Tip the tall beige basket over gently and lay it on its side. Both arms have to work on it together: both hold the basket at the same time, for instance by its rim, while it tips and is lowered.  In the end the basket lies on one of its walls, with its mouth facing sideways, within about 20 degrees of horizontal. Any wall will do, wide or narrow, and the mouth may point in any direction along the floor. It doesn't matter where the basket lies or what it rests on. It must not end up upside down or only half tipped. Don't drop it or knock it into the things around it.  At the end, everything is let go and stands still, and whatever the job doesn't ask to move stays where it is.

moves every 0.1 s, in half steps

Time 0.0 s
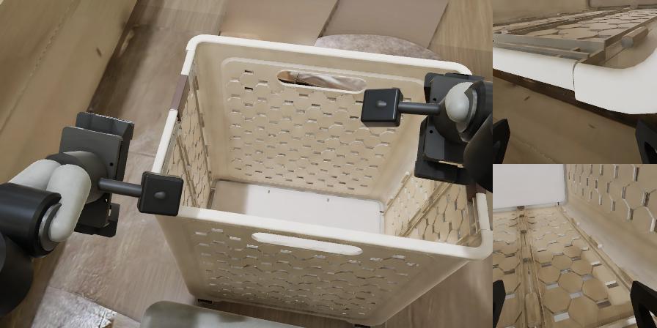C560 R566628330508595530519469593089e606575242 L462627319512583555480556420089e411583214

R497488501499500504465 L500490500497508503465
R499474502497500508465 L502476501496516505465
R493458506497498514480 L503464503495526509479
R486452508496498518500 L505458504491534512500
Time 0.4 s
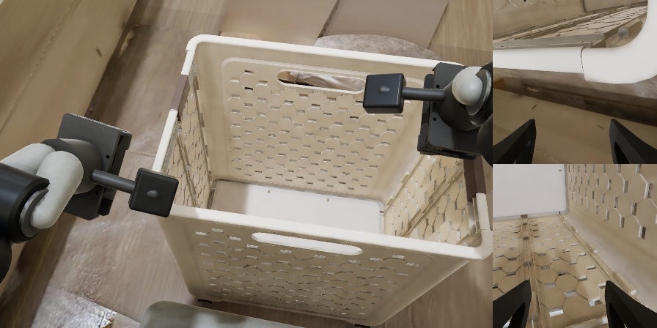C560 R564622331500596528520472594053e605574243 L462622320515585550466552422053e411581215

R483452513496498518500e491478501 L508460507489536513500
R472458518495498519500e488480510 L510466508489536513500
R458456527498496518500 L514474507487536512500
R450462531498494518500 L514476509487536512500
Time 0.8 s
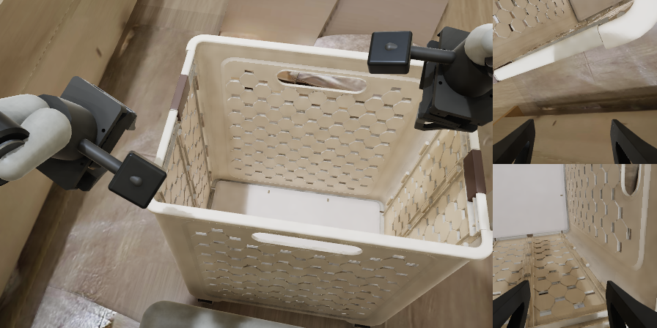C560 R559614336488596526523477595054e603571246 L464614322519590540442543431053e412572221

R444470531495494519500 L517480513486536514500
R441472534495494519500 L518482515486536514500
R436478536495496519500 L520486516487536512500
R436480536495496519500 L520490516487534512500
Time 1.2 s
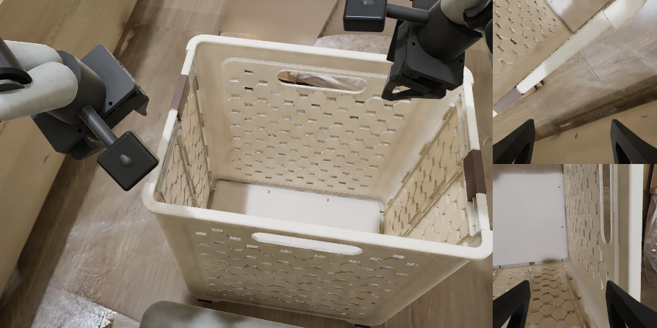C560 R547609343475594523522482596054e600574256 L467610326519594528423532445053e416562232

R456490520497496514500 L514498507491522507500
R458492523497498514500 L516498508493522508500
R450492533494500515500 L519494513490530509500
R454494526495498513500 L517492513493522508500
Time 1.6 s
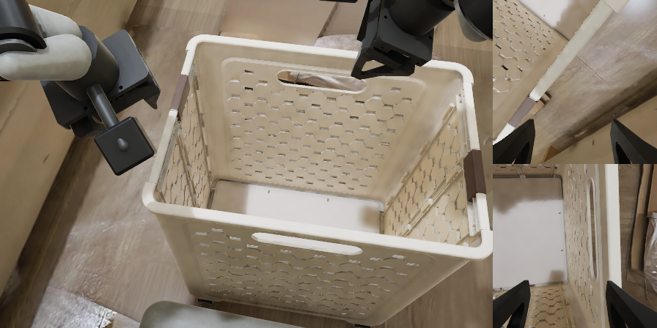C560 R538606349467592522522485596054e596576265 L469609328517596521412524458053e419557242

R452496525497496514500 L517500511491522507500
R447494534496498516500 L519498513490530509500
R454500526495498513500 L517498513492522505500
R451502524495496513500 L518504509491524507500
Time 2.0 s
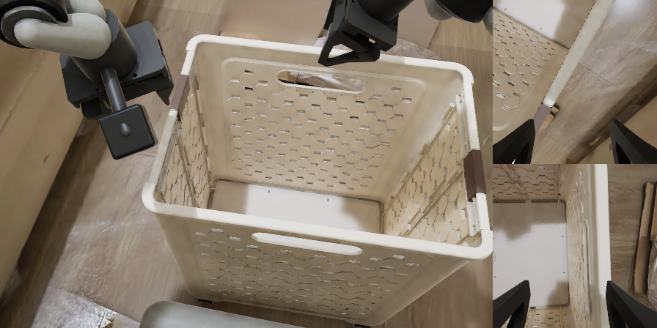C560 R528606355459589519521489597054e591579273 L472608331514598513405517472053e422554251

R448498536496498518500 L516504514490530511500
R458502527497498514500 L519502513493522508500
R452504525497496514500 L520508509491524507500
R452500533498498516500 L517504513490530509500
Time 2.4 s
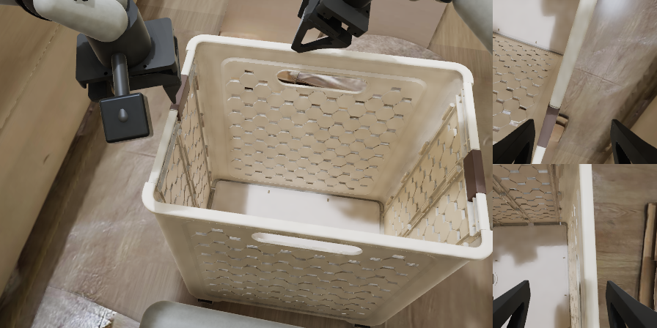C560 R519606361450585516521494598054e586582279 L474609334508599506401509489053e426553261

R458504527498498512500 L517504513492522505500
R465506521498496510500 L516510508492520505500
R470504523498498510500 L512506509493520506500
R473504522498498510500 L512504509494520504500
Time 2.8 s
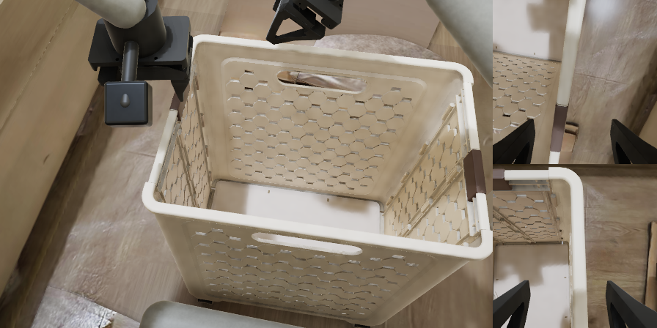C560 R512607365444582513519497598054e580585284 L476610336504600501400504503053e430554269

R477504517498498510500 L513506505494516504500
R487500512500500506500 L508504503497508503500
R491502512500500504500 L508502501497510501500
R491502512500500504500 L508500503497512501500
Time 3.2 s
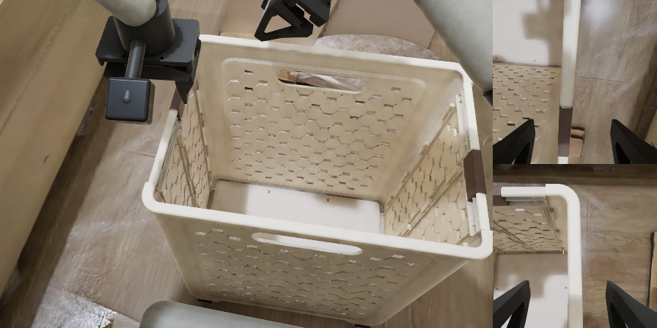C560 R508608367441580512519499598054e578587286 L477611337501600498401501510053e432554273

R491502514500500506500 L509502505497510501500e527492514
R491502514500500506500 L508504503496510500500e529490513
R491502512500500506500 L510500502497510501500
R491502512500500506500 L512496502497510501500
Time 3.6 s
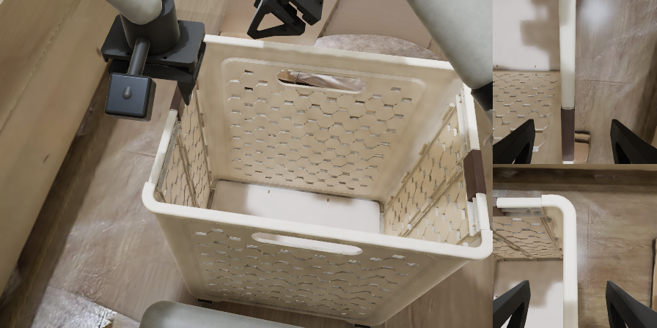C560 R506608368438577511518500598054e576588288 L478612338499600496401500516053e436554275

R497500509 L506496500499506502500
R500500504 L504498501
R503498503
R505498504
R505500504
R503498503
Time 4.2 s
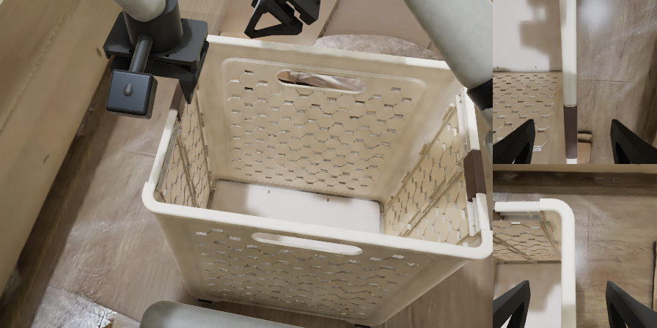C560 R505609369437577511518501598054e576588288 L478612338499600496402499518053e437553276

R505498504
R505498504
R503498503
R503498503
R503498503
R505498504
R505498504
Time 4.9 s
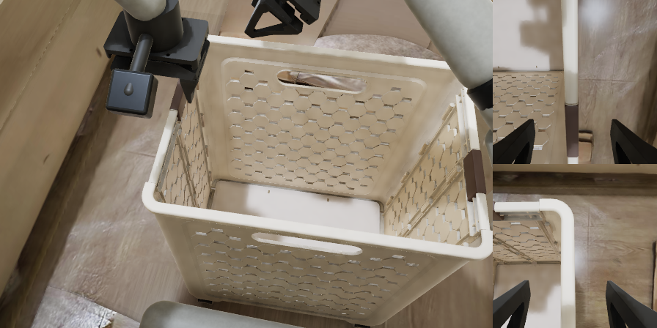C560 R505608369437577511518501598054e576589288 L478611338499600496402499518054e437554276

R503500503
R503500503
hold
R501518496 L501520492
R502536490502498501500 L503538486
R502548490 L503546486499496497500
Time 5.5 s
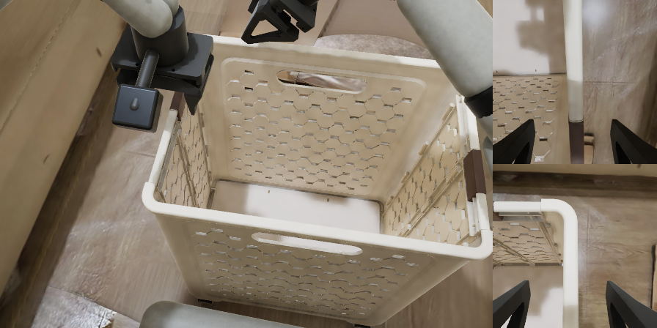C560 R504612368436576512517499598054e577592288 L479617336497600496402498519054e436554276

R510550497 L498540495
R508542496 L499532497
R506530496 L501526498
R505520498 L503516499
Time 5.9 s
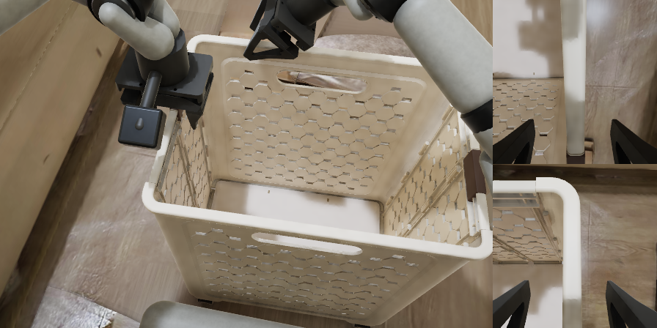C560 R505618368436576512518499598054e578596288 L479623335498600496402499518054e433556276

R504518500498498499486 L500514500498498499487
R504518500500498500486 L502514501501498498487
R505520498498500499494 L502516501501498498493
R507524498 L503514499
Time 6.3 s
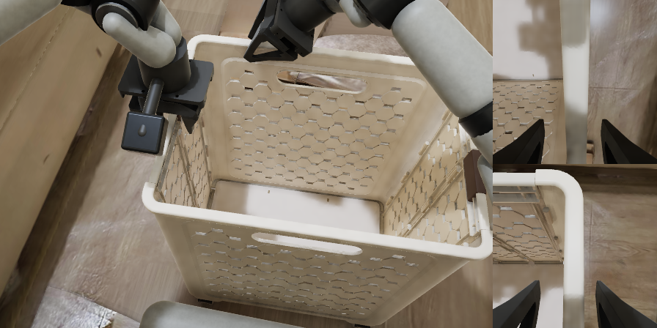C560 R504621368436576511516500599039e579597288 L479626335498600496402499518040e433557277

R506520500 L500514500
R506518500 L500512500
R506512500501500498460 L502506501499498497460
R506508500501500498460 L502500501501498498460
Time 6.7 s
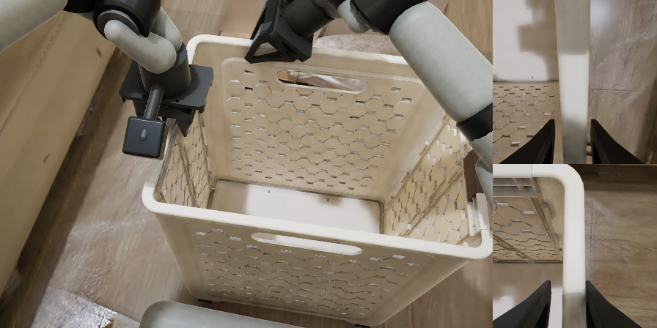C560 R505623368436576511517500599016e579598288 L478628335498600496402499518015e432558277

R506504500500500500476 L502500501501498498475
R505504498500500500493 L503498499501498498495
R505506498500500500493 L504498500
R504504500498500499493
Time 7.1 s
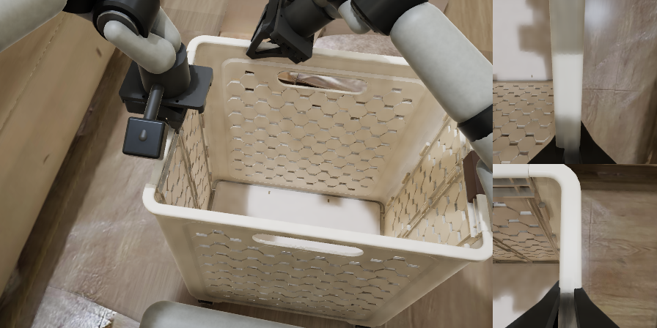C560 R505623368436576511517499599008e579598287 L478628335498600496402499517004e432558277

R504504500
R503504499
R504506500
R504506500
R504506500
R504506500
R505504498
R505504498
R503504499
R503504499
R503504497
R505506498
R503504499
R503504499
R503504499
R505506498
R504504500
R501504498
R503504499
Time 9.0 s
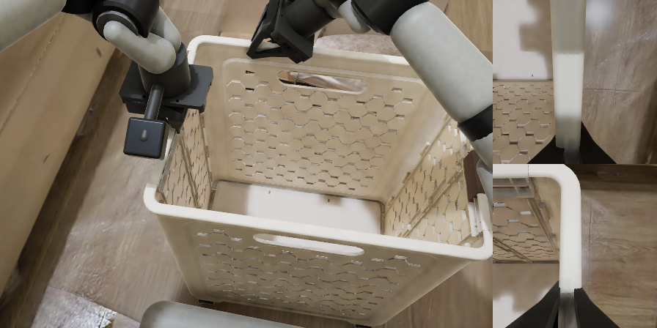C560 R505623368436576511517499599008e579598287 L479628335499600496401500516004e432558277

R503504499
R503504499
R503504499
R503504499
R503504499
R503504499
R503504499
R497490501505502498493 L494494504504502500496
R492476504511502498493 L488488509511502498496
R483452505523504496493 L478478513522504498496
R476434506532504495493 L470470519529504496496
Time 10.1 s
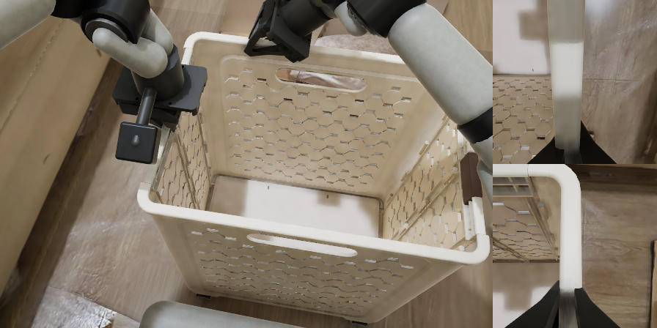C560 R503620368438576518519492598008e580598287 L476627336501600505402500519004e428558273

R467426503539502493492 L465472521536504494496
R466428500541504492492 L462478522539502493496
R460446492539504493492 L460494517537502492496
R460462487539504493492 L457508512537502492496
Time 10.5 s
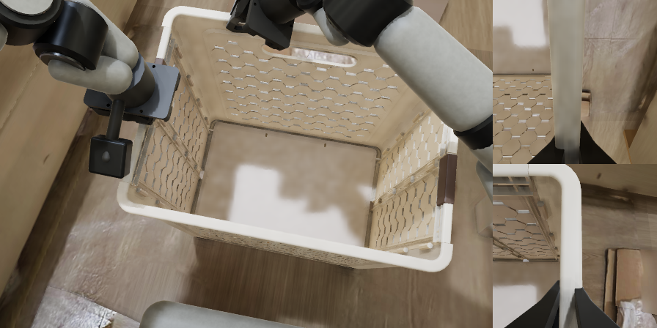C560 R497609368443572540521465591008e580597287 L470625340506595531402499522004e420559261

R458478480540502491492 L457524508533502491496
R458488476539502493492 L456532505531502492496
R456504469537502492492 L457546501525502494496
R457512467537502492492 L458556499521502495496
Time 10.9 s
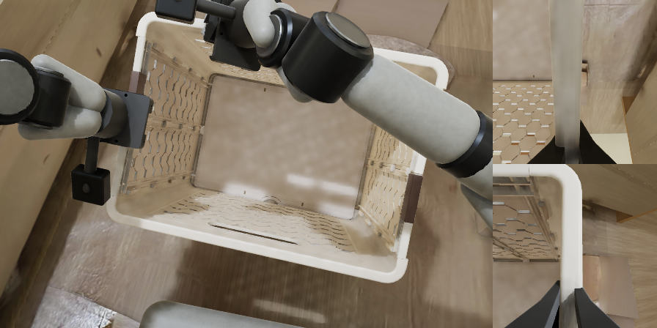C560 R489608363449561560519440578008e579600287 L462633341513585550403500525004e414563249

R457524467533502491492 L458562497517502495496
R459532468530504494492 L463564495514502497496
R471524474523502496492 L474548497511502498496
R475528476520502497492 L478550496510502497496
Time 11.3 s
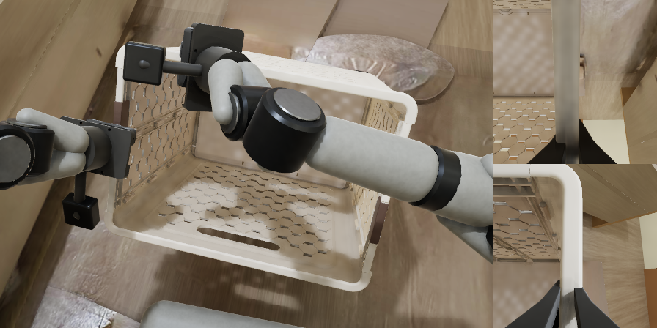C560 R481615356452551571516425564008e577606288 L456645341516579559403500526004e412567245

R473536475523504496493 L477556498514502497496
R470538472525502494492 L474562495511502498496
R472540473523502496492 L478562496510502497496
R475544476523504496493 L479566499511502498496
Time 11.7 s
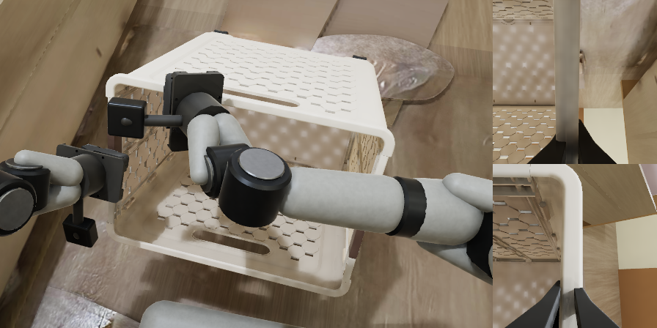C560 R475624350455540580513415551008e574611288 L451657340519573566404500527004e411569246

R473548475523502496493 L477568500511502498496
R482528485514502497493 L485544499507502498496
R486530486514504497493 L489546500507502498496
R483546483517504495493 L486556503511502498496
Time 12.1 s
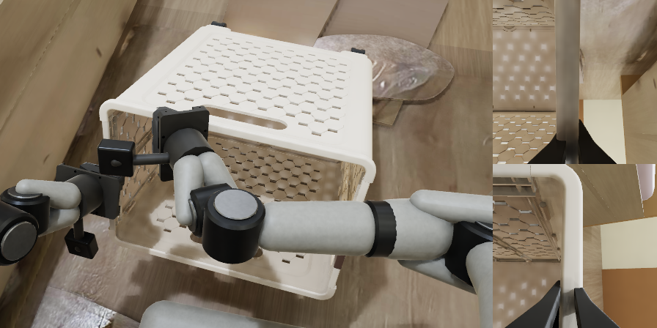C560 R471633346457532584511409540008e569617288 L448668340521568571404500528004e410572252

R477556475521502495493 L484572498510502497496
R484534486513502499492 L491548497
R488536487511502498492e481548489 L492548497504502500496
R485548484517504495493e476560483 L491558501511502500496
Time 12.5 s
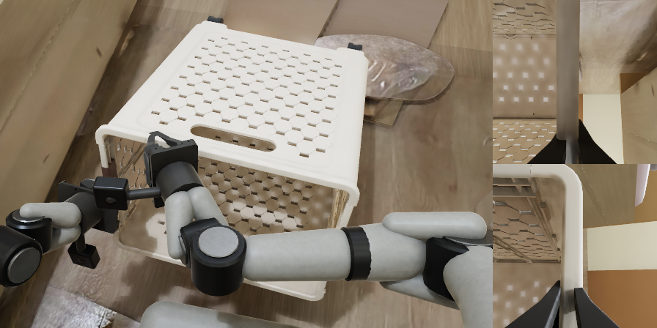C560 R467643342458524587508405530008e565625286 L445679340522563575404500528004e411577260

R481560476518504496493 L488574498509502499496
R486538486511502498492 L493550495
R489538490510502497493 L492548497504502500496
R484548486514502497493e476558472 L491558501510502497496
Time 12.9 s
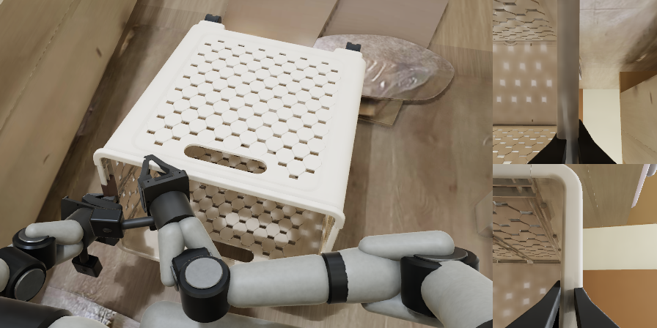C560 R464653338459517590506402521008e560634283 L442689340523558578404500529004e411585269

R482562479519504494493e474572461 L491574497510502497496
R488540485511502498492 L496554494
R490540488509502499493 L495550496504502500496
R486548486516502497493 L493558502509502499496e503566520
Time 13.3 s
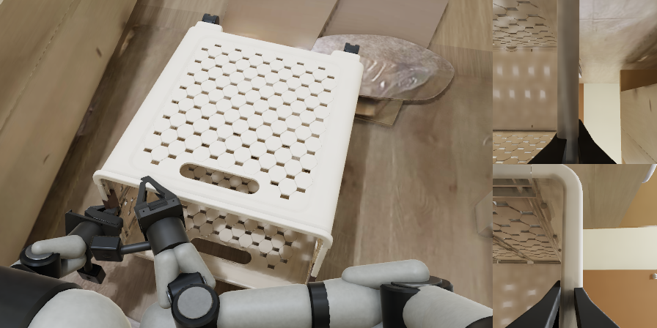C560 R461663335460509591503401511008e556645277 L441700340525553581405500530004e412596276

R488546485514502497493e478550460 L493558495506502500496
R487540484511500498493e480550456 L493554489503500499496
R485544484511502498493 L493552495505502498497
R489536490510502497493 L494546498
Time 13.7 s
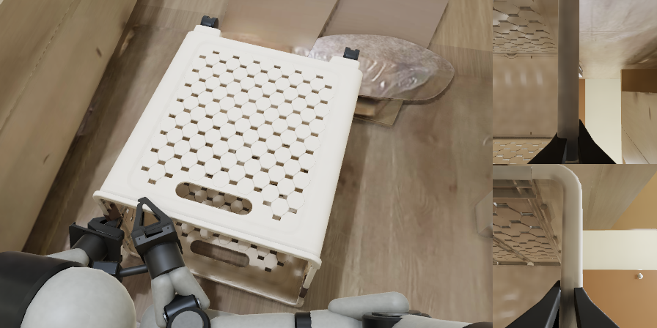C560 R458673330460502592501400502008e552654270 L439710339527550583405500531004e414607279

R493524495507502498493 L498534495503500499497
R497510501e494526470 L500522496
R499506502e499526468 L501514498
R501502503499502502540 L501510496497500501540
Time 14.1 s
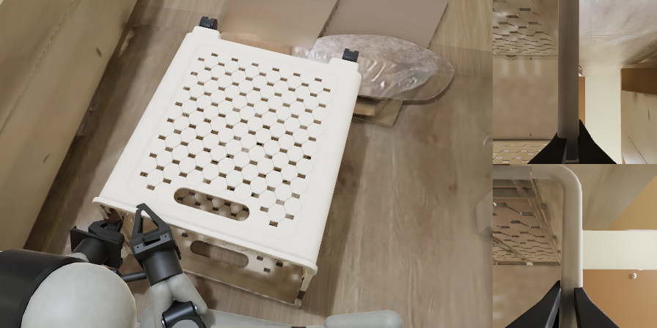C560 R457676330461499592500400499012e550658265 L438713340527548584405500531008e414611279

R501498503499500502540 L503508497497500501540
R501496503500500500531 L500506494497498501535
R502498501500502500510e503518475 L495506490497498501514
R500498483e500524464 L493500474
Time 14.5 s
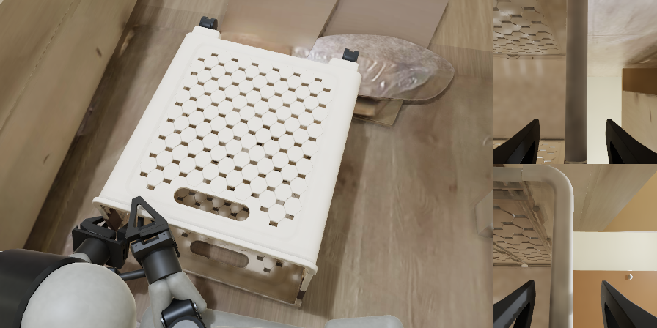C560 R457674330460498592500400498046e550659263 L439712339527547584405500531046e414611279

R497502463 L487494461
R498502471 L485500467
R500500483 L484500475
R501500481e499514474 L489500472
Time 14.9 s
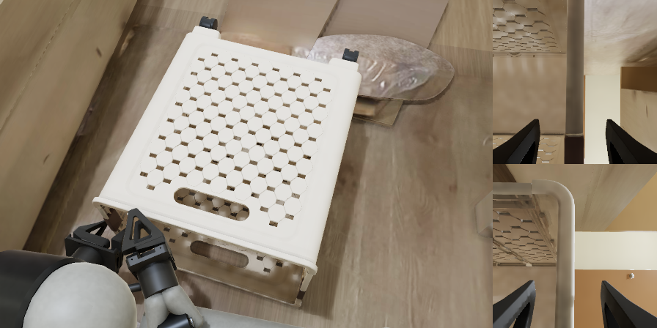C560 R456674324461498592500400498046e550661260 L438711334527547584405500531046e413609277

R498500476e498516470 L490502469
R499504478 L489502472
R500504487 L492502476
R500500489 L491504478
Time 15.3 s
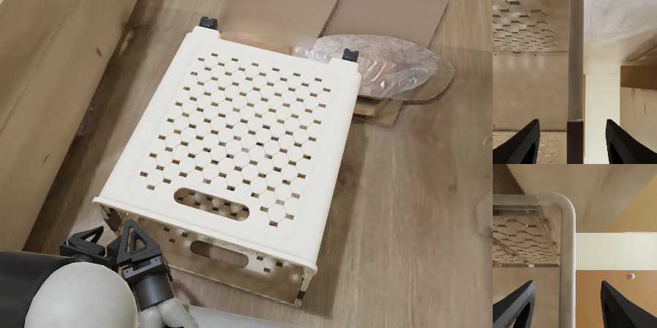C560 R454675320460499592500400499046e549663256 L436709331527547584405500531046e412608276

R500498487 L491504478
R500498494e499504491 L494506483e500500500
Re500500500 L496508488e502502501
R503502497 L493506491
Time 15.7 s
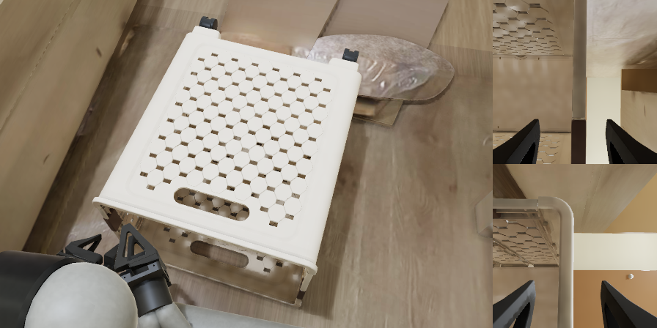C560 R454675317460499592500400499046e549664255 L436710327528548583405501532046e412607276

R504498500e501494509 L493504495e499502497
Re499492515 L492504497e500502500
R502496501 L493506491
R501494503 L494504493
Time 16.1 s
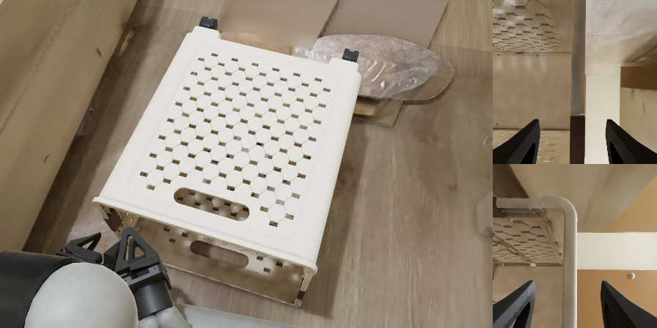C560 R454675316460500592500400500046e549663256 L436709327528547584405501531046e412607276

R502496501 L492506493
R503496503 L493506495
R503496503 L495506496
R501496503 L495506496
R501496503 L496506494
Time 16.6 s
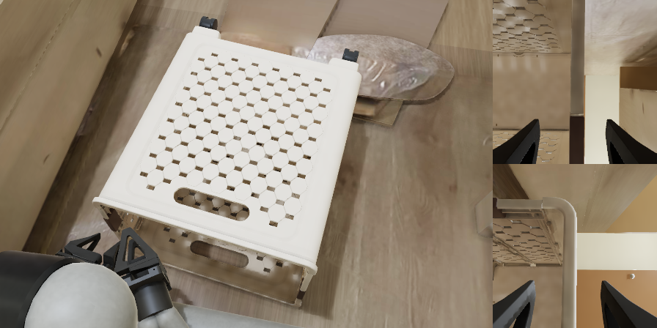C560 R454675316460500592500400499046e549663256 L436709327527547584405501531046e412607276

R502496505 L496506494
R502496505 L496506494
R502496505 L497506497
R502498505 L497506497
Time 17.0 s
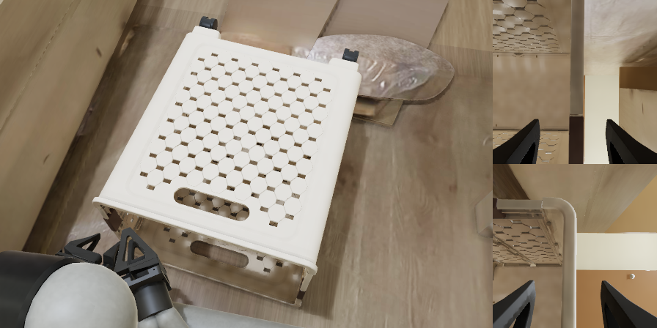C560 R454675316460500592500400499046e549663256 L436709327527548584405501531046e412607276

R502496505 L497506497
R503496503 L495504496
R502498505 L495504496
R502498505 L497506497
